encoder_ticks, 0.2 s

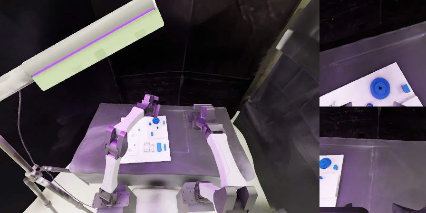R joints -1 71 71 -41 0 1, 335 -255 224, 75 -1 -66, -2 -100 -1, 74. L joints -24 126 113 -35 -2 -1, 510 25 119, 62 -25 -74, -38 -93 -1, 73. Camera -102 -9 882, 67 -3 -74, -3 -100 1
2040,2860,2852,1584,2049,2054,74,1770,3479,3338,1645,2028,2032,73

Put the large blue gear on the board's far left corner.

2040,2860,2852,1584,2049,2054,74,1757,3543,3383,1628,2039,2041,73
